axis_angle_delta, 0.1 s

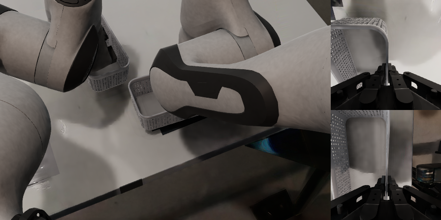R 622 -168 83, 4 0 -100, -100 -6 -4, 4. L 815 28 78, 40 4 -92, -18 98 -4, 4. Camera 144 43 859, 52 -16 -84, -29 -96 0

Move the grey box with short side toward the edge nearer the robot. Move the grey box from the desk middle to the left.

right position: 0.3 0.1 -0.1; rotation: 0.80 -0.57 -0.19 0.4; gripper: 0.0
left position: 0.3 -0.2 0.1; rotation: -0.50 -0.85 -0.17 0.7; gripper: 0.0
